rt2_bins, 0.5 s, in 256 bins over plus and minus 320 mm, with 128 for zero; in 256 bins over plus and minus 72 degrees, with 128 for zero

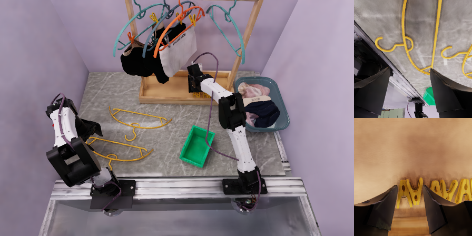R 567 -118 44, 65 -8 -76, -1 -99 10, 46. L 184 386 138, -1 -1 -100, 94 -33 -1, 69. Camera -192 22 954, 52 -2 -85, -2 -100 1

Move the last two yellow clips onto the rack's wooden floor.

0 103 115 158 133 116 128 47 128 128 128 128 128 128 48
